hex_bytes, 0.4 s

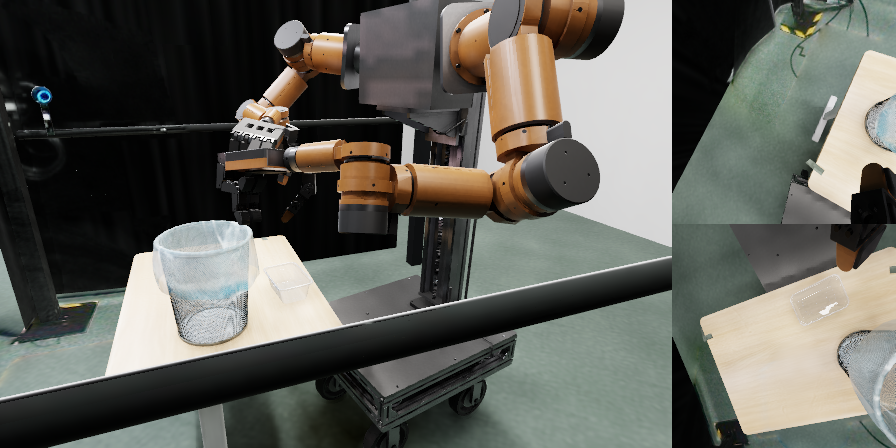R -197 282 1132, 3 100 5, 66 -6 75, 150, tips -93 -47 167, -183 -206 115, -160 -230 111, -38 -90 38, -19 -109 34. L -141 283 815, 6 100 -1, -100 6 4, 58, tips -94 73 150, -108 131 153, -85 151 150, -38 90 38, -18 109 35. Base. Camera 659, 0 34 94, 100 0 0

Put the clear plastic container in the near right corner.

7B782D8777737CC84F0038008008008008008008008008008027FE80C8008008007FD7FD8028008008009EB800800800800800800800800800800800800800800800800800800
